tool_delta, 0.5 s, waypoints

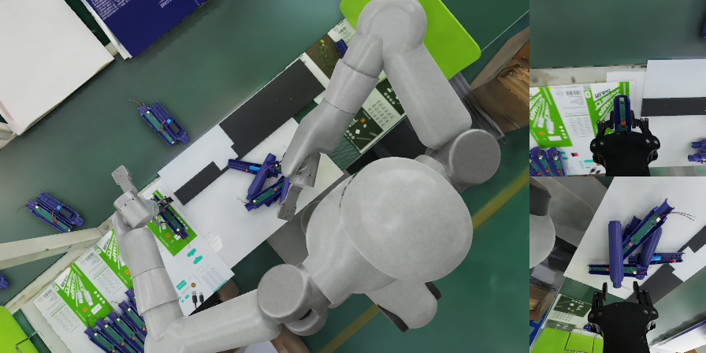R 84 1159 102, -4 100 7, -98 -6 21, 54. L -321 1228 -15, 0 100 1, 75 0 66, 32. Camera 1274, 0 100 7, 100 0 0

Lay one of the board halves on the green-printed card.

R500493500500497498500 L499499510500500500468
